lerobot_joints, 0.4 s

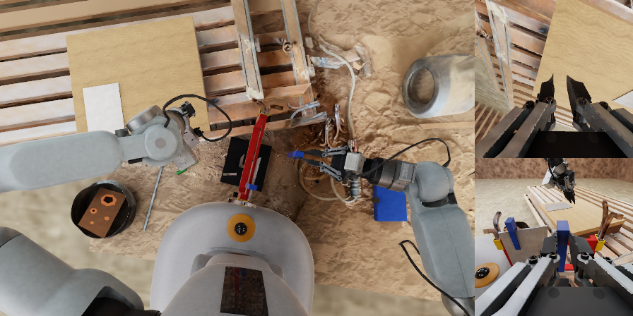R joints -65 30 22 107 45 1 -65, 347 -115 510, 10 97 -21, 99 -10 1, 14. L joints 128 33 -83 -126 20 24 59, 448 212 442, 47 5 -88, -53 81 -24, 16. Camera 258 37 1233, 8 1 -100, 13 -99 0
{"right_j1.pos": -64.7, "right_j2.pos": 30.1, "right_j3.pos": 21.9, "right_j4.pos": 107.1, "right_j5.pos": 45.2, "right_j6.pos": 0.6, "right_j7.pos": -65.2, "right_grip.pos": 15, "left_j1.pos": 127.9, "left_j2.pos": 33.1, "left_j3.pos": -83.3, "left_j4.pos": -126.3, "left_j5.pos": 19.9, "left_j6.pos": 23.9, "left_j7.pos": 59.3, "left_grip.pos": 17}

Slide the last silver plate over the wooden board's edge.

{"right_j1.pos": -64.7, "right_j2.pos": 30.1, "right_j3.pos": 21.9, "right_j4.pos": 107.1, "right_j5.pos": 45.2, "right_j6.pos": 0.6, "right_j7.pos": -65.2, "right_grip.pos": 0, "left_j1.pos": 129.8, "left_j2.pos": 23.4, "left_j3.pos": -83.9, "left_j4.pos": -122.9, "left_j5.pos": 18.4, "left_j6.pos": 22.7, "left_j7.pos": 57.3, "left_grip.pos": 17}
